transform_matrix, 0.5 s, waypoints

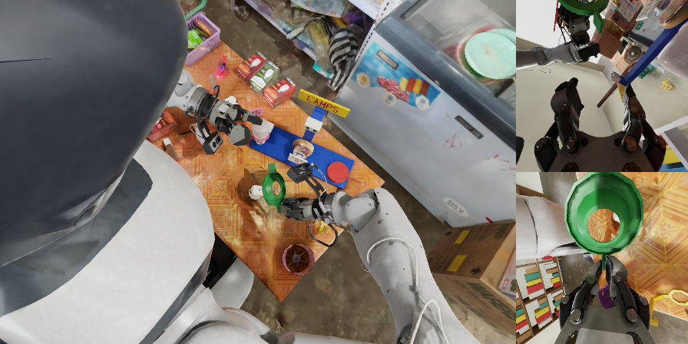R 266 -148 143, -43 59 -69, 76 -17 -63, 6. L 341 44 259, 29 -95 -10, 81 30 -50, 73. Camera 128 -177 925, 20 19 -96, 71 -71 1
right matrix: 0.487 0.759 -0.432 0.266 0.791 -0.174 0.586 -0.148 0.370 -0.627 -0.685 0.143; gripper: 0.006
left matrix: -0.509 0.809 0.293 0.341 -0.070 0.301 -0.951 0.044 -0.858 -0.505 -0.096 0.259; gripper: 0.073

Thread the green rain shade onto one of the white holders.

right matrix: 0.536 0.710 -0.458 0.269 0.789 -0.227 0.571 -0.147 0.301 -0.667 -0.682 0.087; gripper: 0.000
left matrix: -0.497 0.801 0.334 0.357 0.024 0.398 -0.917 0.054 -0.867 -0.448 -0.217 0.269; gripper: 0.074
